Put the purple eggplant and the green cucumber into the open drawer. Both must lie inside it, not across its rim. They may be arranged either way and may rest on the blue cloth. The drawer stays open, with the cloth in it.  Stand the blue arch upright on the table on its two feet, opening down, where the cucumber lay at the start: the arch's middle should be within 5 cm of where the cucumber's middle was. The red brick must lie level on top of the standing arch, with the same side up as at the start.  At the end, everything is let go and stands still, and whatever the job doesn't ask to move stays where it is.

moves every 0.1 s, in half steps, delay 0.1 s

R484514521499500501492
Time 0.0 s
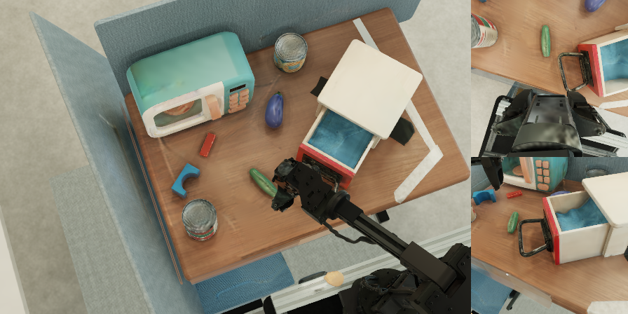C573 R528779316504600509427509433049

R460526539497498506492
R461546544493498504500
R466560534491500502500
R470562530491500502500
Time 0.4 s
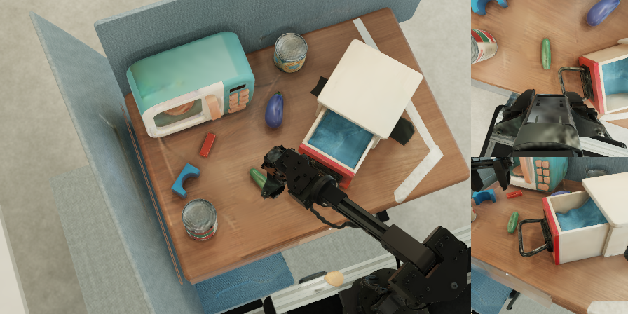C573 R523785323503600507427507432042

R471564527493498504500
R473562527494500503500
R476556522493500501500
R482540516
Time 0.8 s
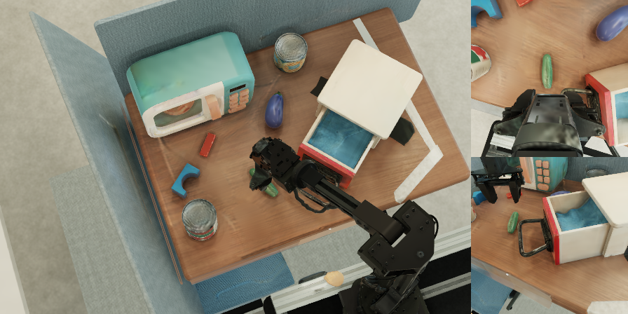C573 R518796329502600503428503431042

R488536505
R493536498
R497532494
R497528494496500501500
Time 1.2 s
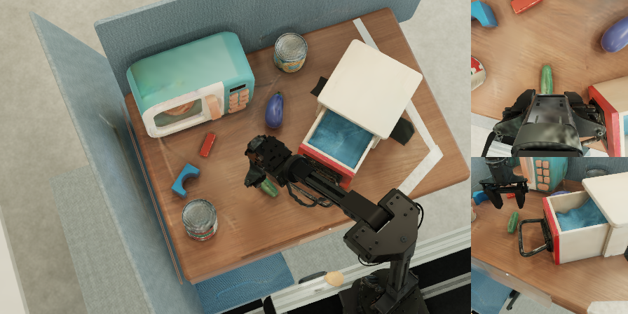C573 R516802331501600503428503431042

R497522494
R499520496
R497520494
R497520494
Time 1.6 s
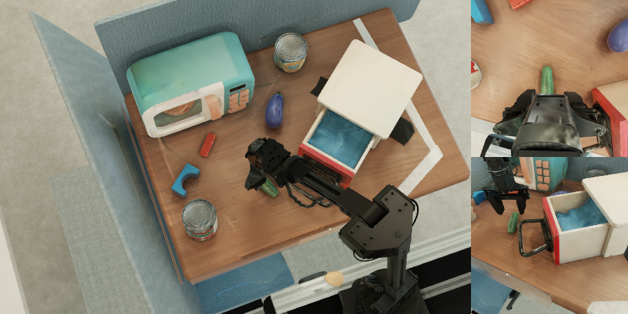C573 R516806331501600502428502431042

R497522494
R497514494
R497508494
R496506496
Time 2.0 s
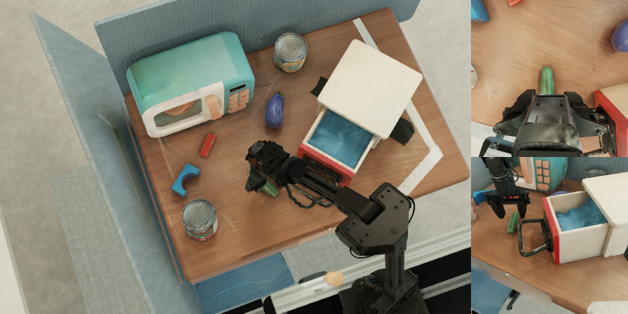C573 R516808330501600502428502431042

R497506497
R494504497
R494504497
R497504497
hold
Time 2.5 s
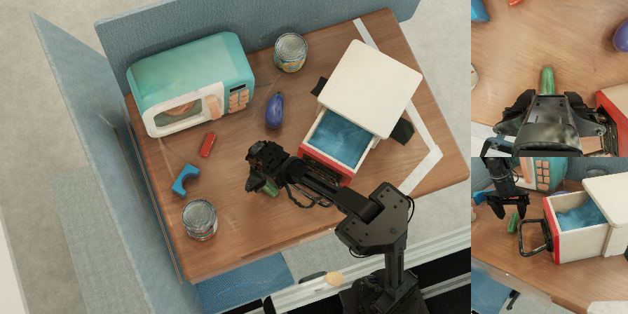C573 R516808330501600501428501431042

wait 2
R499510499499498499500
R497518497
R497518497
R497516497
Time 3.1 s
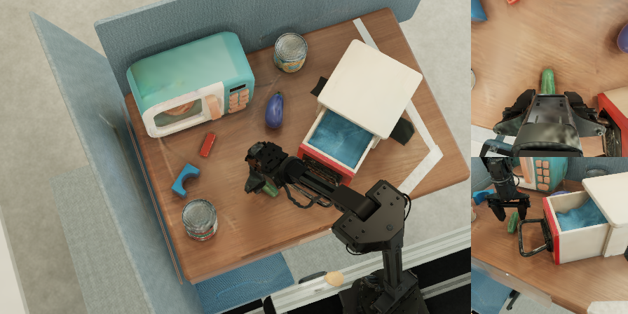C573 R516811330501600501428501431042

R500516497
R499516496501500499500
R497514497
R497510497
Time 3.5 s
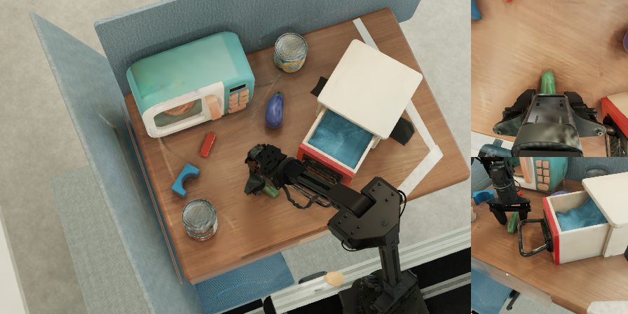C573 R516814330501600501428501431042

R499504496
hold
hold
hold
R497498500501498499460
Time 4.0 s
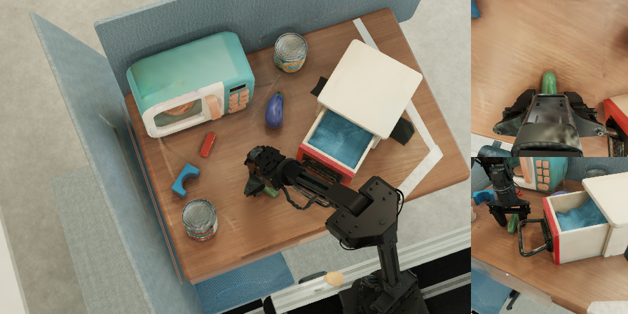C573 R516815330501600501428501430042

R497498500500498500460
R500500500500500500475
R501500501500500500480
R500500500500500500480
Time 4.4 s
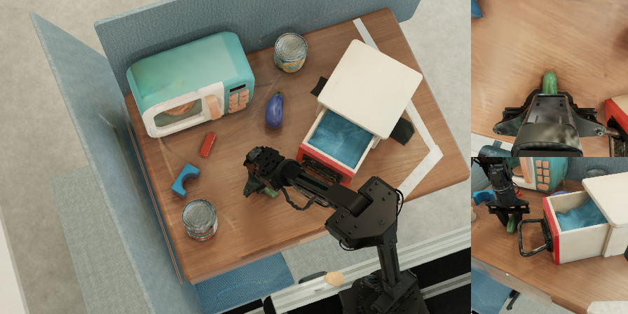C573 R516815329501600501429501430021

R500500500500500500480
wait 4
R497458503
R494418505501498501490
R497414508500488506490
R500424511498478510490
R507446507494474508490
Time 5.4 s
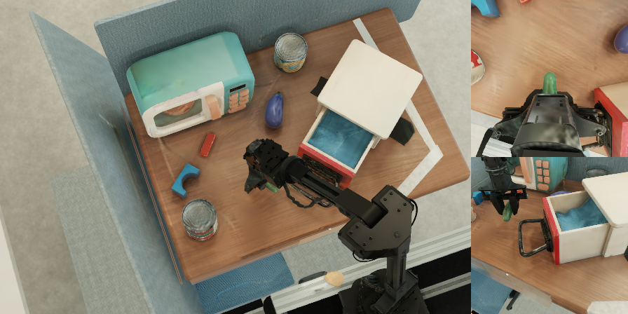C573 R516804329502600498434500425021

R511458509494472508490
R514464509493470507490
R517464509493470507490
R518466511494472508490
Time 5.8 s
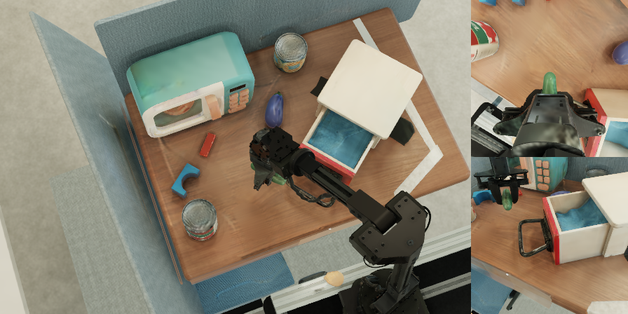C573 R518796330499600492454492411021

R521468514494472508490
R524470514493470507490
R526472514493470507490
R529476514493472507490
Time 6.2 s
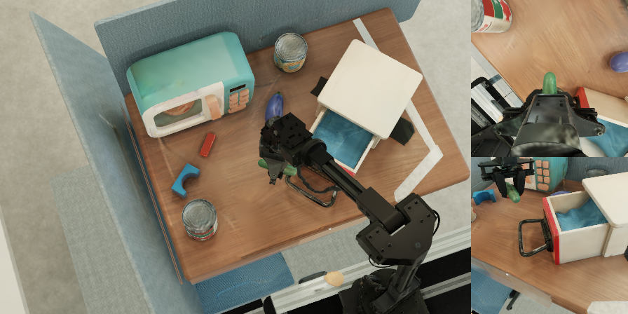C573 R522791331499599485478485404021

R529478514491472508490
R531482513491470508490
R531488513491472505490
R532490514491472505490
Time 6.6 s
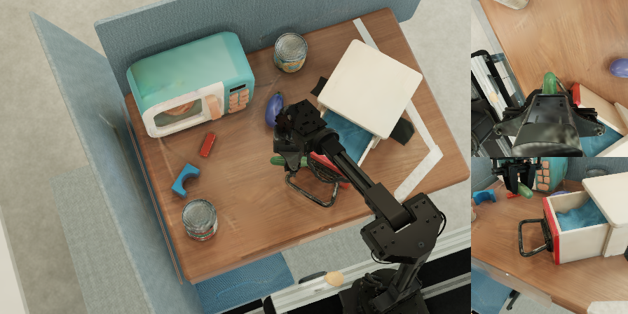C573 R528788333499597477503478403021

R533488515491468505490
R536488516493470504490
R536492516491472505490
R536496516490470504490
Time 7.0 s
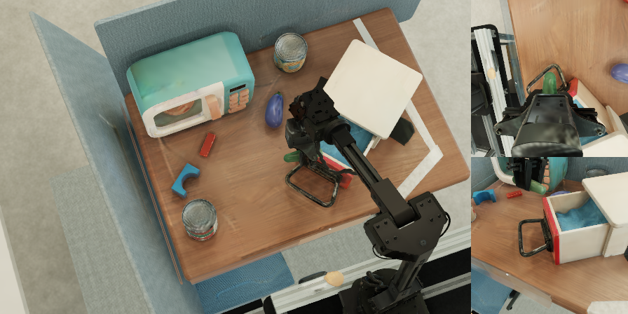C573 R534785335500596471527473408021

R538496514491470502490
R538498514491470505490
R538498514491470505490
R538500514491470502490
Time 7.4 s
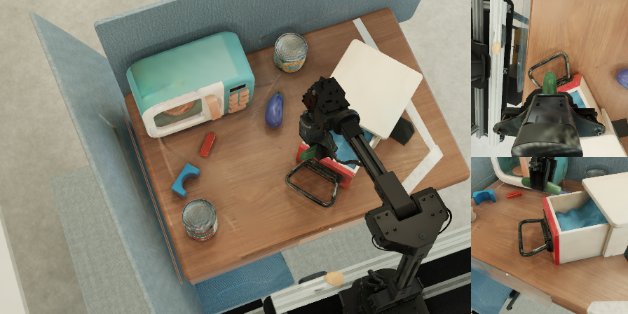C573 R540784337504594466550468419021

R535502514490470504490
R535506514490470504490
R536506513490470504490
R533508513491470505490
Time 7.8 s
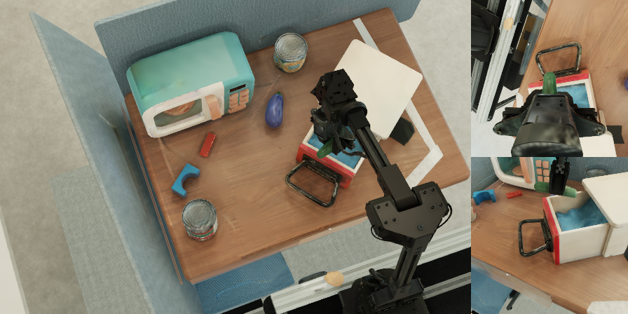C573 R547785340510592462569466436021

R528510512493474504490
R522508509493482501490
R517510506496488501490
R512510508499490501490
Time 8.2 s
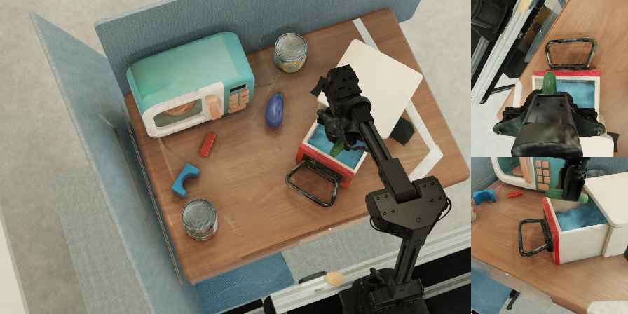C573 R551786342515590459580465451021

R512512508499490501490
R512512508499490501490
R511514509499490501490
R508512506499492501490
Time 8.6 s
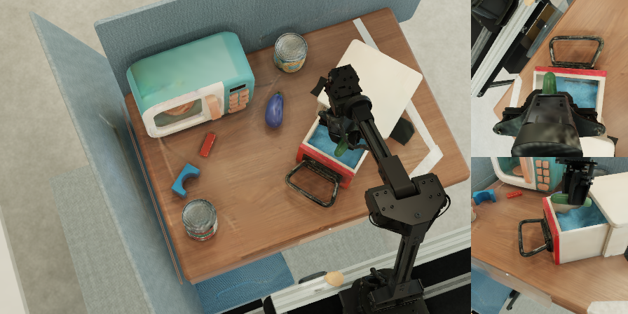C573 R553788343517590459584465458021

R507506505
R506502503
R506502503
R504500502
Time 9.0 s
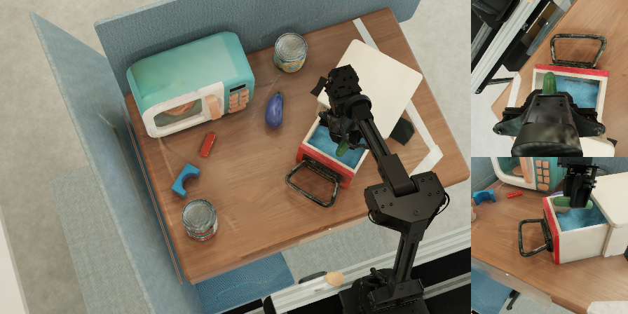C573 R553789343518589459585465460021

R504500502
hold
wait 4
R501506501499500501490
R503512500497500503490
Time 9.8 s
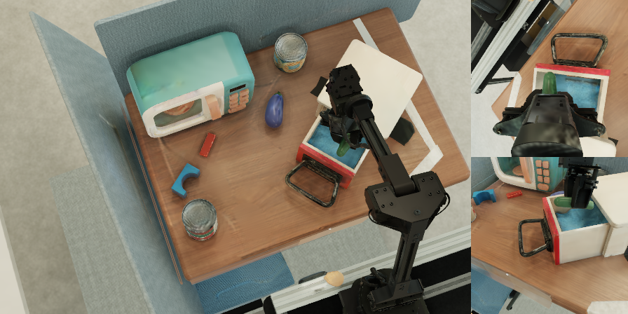C573 R554789343518589459585465461021

R503516500
R501516499494502503490
R500514497494502503490
R502514496494502503490
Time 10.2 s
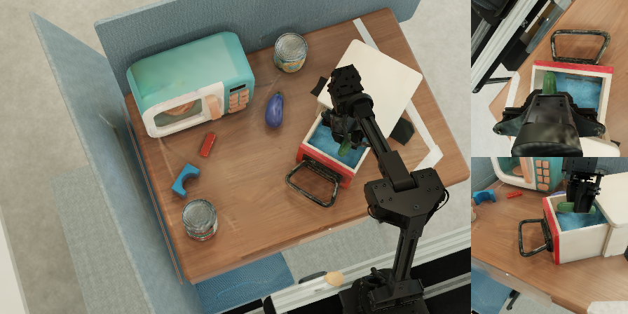C573 R555792344518589458585465461021

R500514497496502504490
R500516497496502504490
R500512497
R499512499
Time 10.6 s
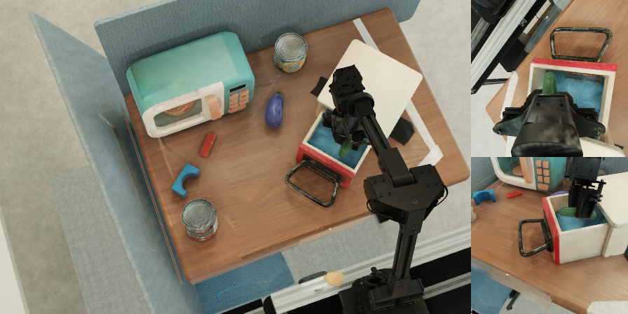C573 R555795344516588456586465462021

R499514499
R500516497
R500516497497502503490
R500516500
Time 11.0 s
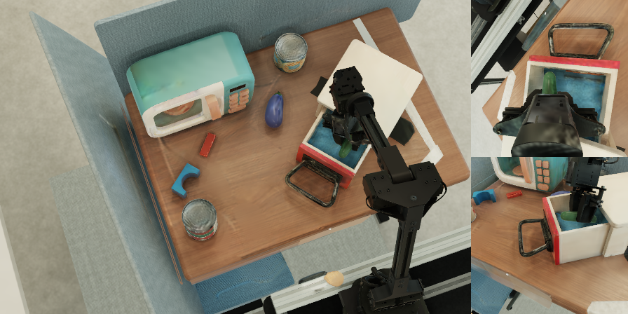C573 R556797345516588456586465462021

R501516499
R499510499
R497504497
R496502496
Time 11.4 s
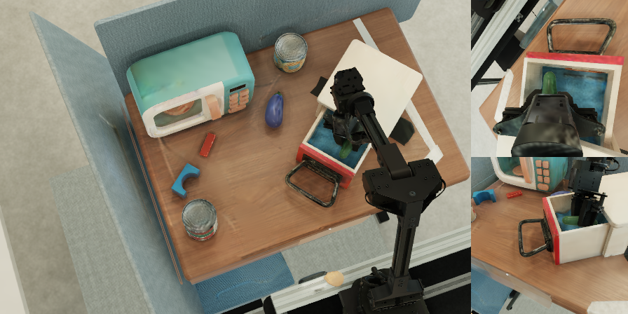C573 R556799345516588456586465462021

R497500497
R497500497
R496502496
R497502497
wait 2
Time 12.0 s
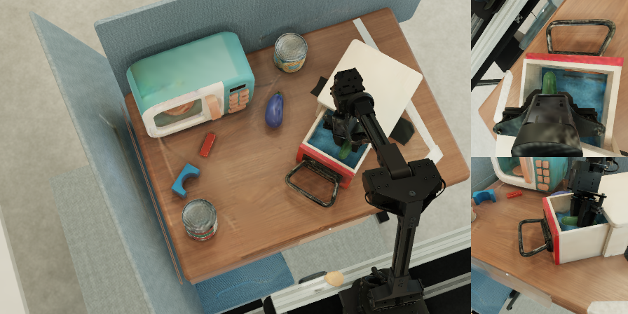C573 R556800345515588455586466461021

hold
R500500500499500501514
R500500500499500501508
R500500500499500499505
hold
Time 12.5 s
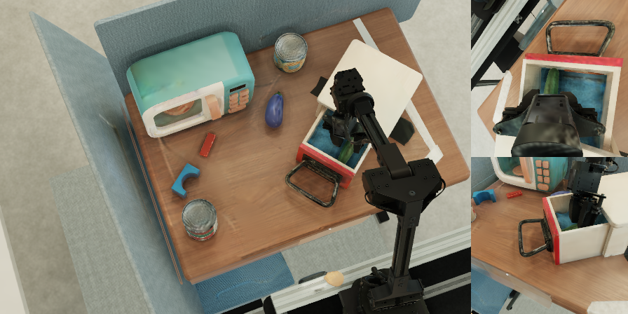C573 R556800345515588455586466462029

hold
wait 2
R489468500513494502500
R475436499525490501500
R456424514537486504500
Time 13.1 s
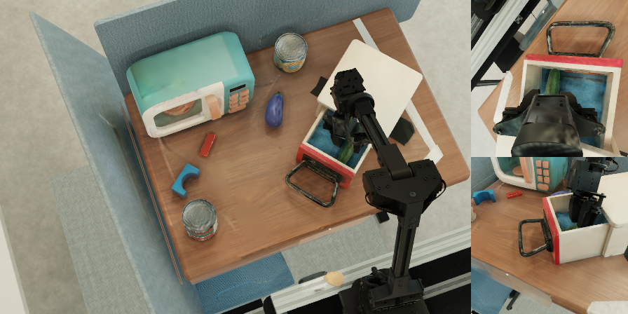C573 R555798345514589457586468461028

R438430527541482506500
R434452531537482504500
R432466536535482506500
R452480522524488502500
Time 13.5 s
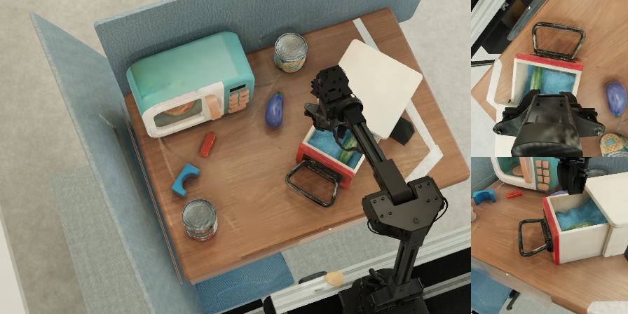C573 R545787349514597481591480465028

R452496522521490502500
R441506533527488502500
R451506524520488501500
R451516521518486502500
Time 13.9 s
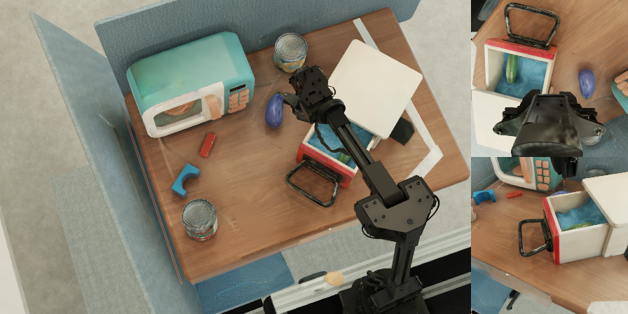C573 R535786355512599499594488468028

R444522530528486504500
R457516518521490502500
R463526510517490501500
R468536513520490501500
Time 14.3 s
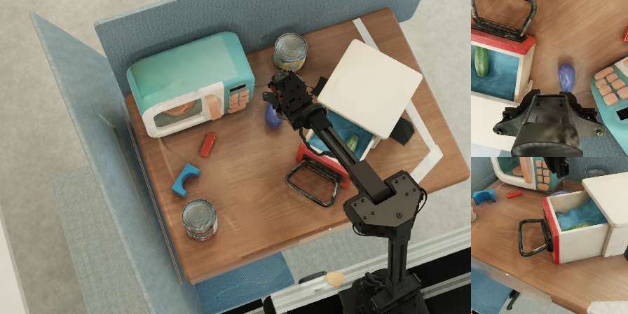C573 R527789361509598516596495474028

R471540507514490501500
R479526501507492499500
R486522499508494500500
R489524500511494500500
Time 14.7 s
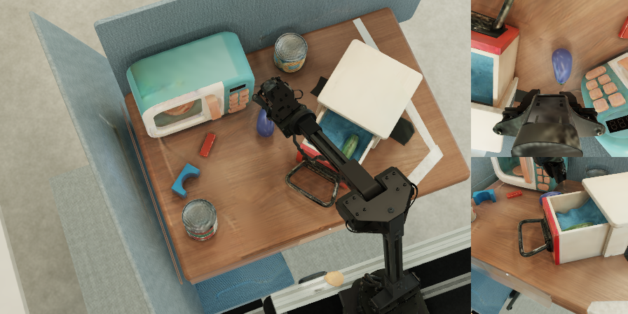C573 R523795364507596527598499478028

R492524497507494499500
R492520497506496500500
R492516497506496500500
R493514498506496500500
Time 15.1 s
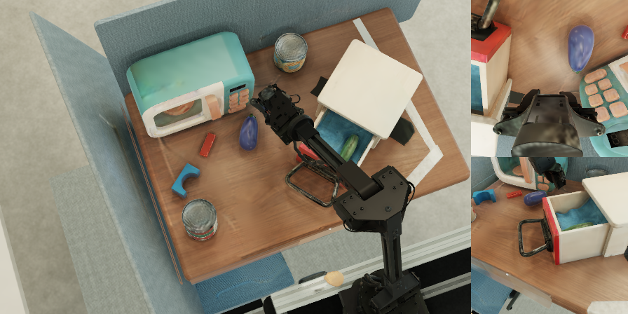C573 R522799364506594532598501480028

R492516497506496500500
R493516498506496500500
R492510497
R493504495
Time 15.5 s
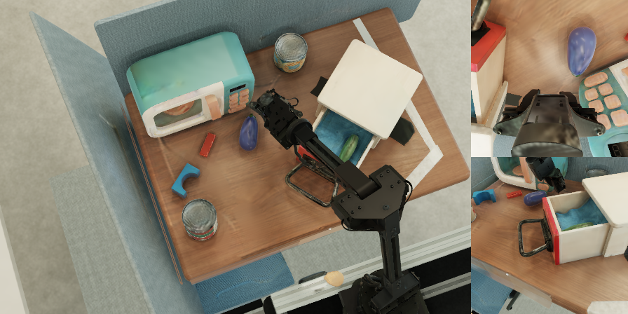C573 R521802364505593536598502482028

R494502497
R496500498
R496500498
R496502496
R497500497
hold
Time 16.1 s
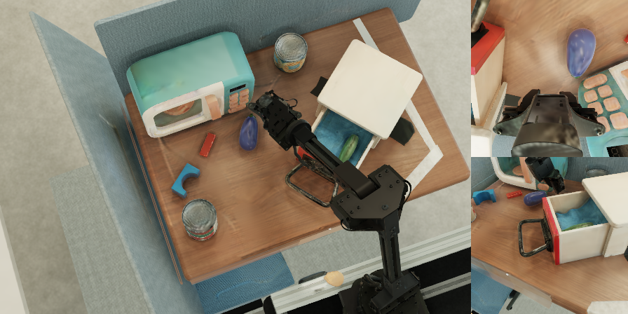C573 R521802364505593536598502482028

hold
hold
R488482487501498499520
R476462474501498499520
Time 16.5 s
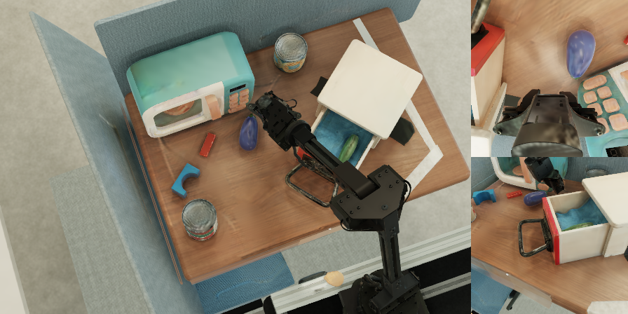C573 R520802364505593536598502482033

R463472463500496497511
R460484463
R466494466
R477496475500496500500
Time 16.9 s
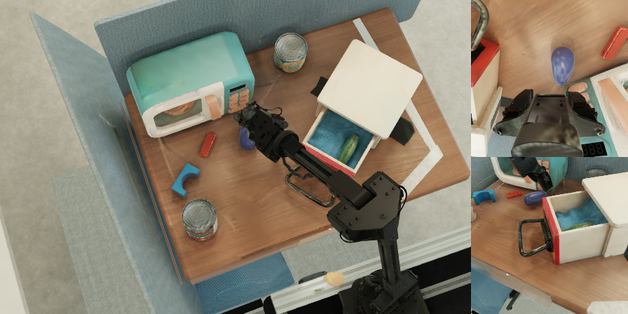C573 R513799357505593536599501484048

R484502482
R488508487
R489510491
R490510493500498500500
